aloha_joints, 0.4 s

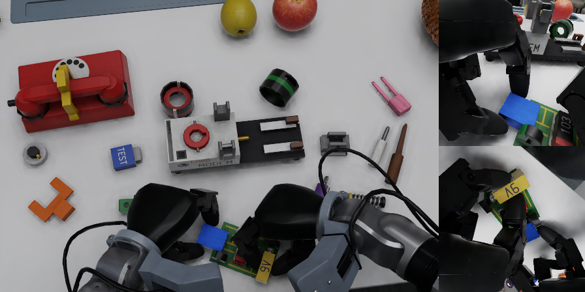R joints -16 -41 52 4 -27 -21 12, 148 -42 22, -47 21 -86, 41 91 1, 15, tips 5 73 125, 4 95 121, -41 42 60. L joints 4 33 -35 -7 43 4 5, 196 39 16, -12 -40 -91, -82 56 -14, 30, tips 5 -65 119, 1 -109 126, -40 -49 61. Camera 54 30 776, 34 -3 -94, -8 -100 0
[0.067, 0.569, -0.612, -0.121, 0.747, 0.070, 0.081, 0.32, 0.005, -0.065, 0.119, 0.001, -0.109, 0.126, -0.040, -0.049, 0.061, -0.277, -0.708, 0.900, 0.071, -0.471, -0.368, 0.201, 0.16, 0.005, 0.073, 0.125, 0.004, 0.095, 0.121, -0.041, 0.042, 0.060]

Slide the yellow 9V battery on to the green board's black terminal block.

[0.067, 0.569, -0.612, -0.121, 0.747, 0.070, 0.081, 0.15, 0.005, -0.065, 0.119, 0.001, -0.109, 0.126, -0.040, -0.049, 0.061, -0.295, -0.707, 0.890, 0.108, -0.455, -0.386, 0.198, 0.00, 0.005, 0.073, 0.125, 0.004, 0.095, 0.121, -0.041, 0.042, 0.060]
